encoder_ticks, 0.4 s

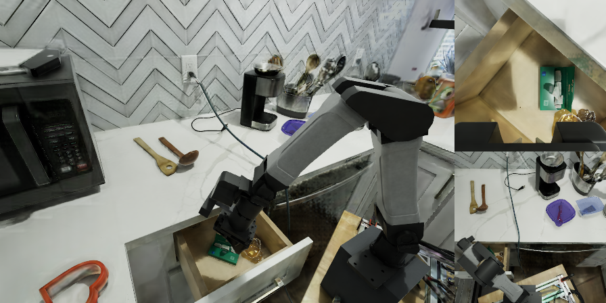R joints 50 114 56 -13 2 10, 217 267 -71, 22 23 -95, 65 -76 -3, 17. Camera -73 503 474, 72 -44 -53, -49 -87 5
2621,3350,2682,1904,2065,2156,17

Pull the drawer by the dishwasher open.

2627,3379,2660,1951,2088,2167,18
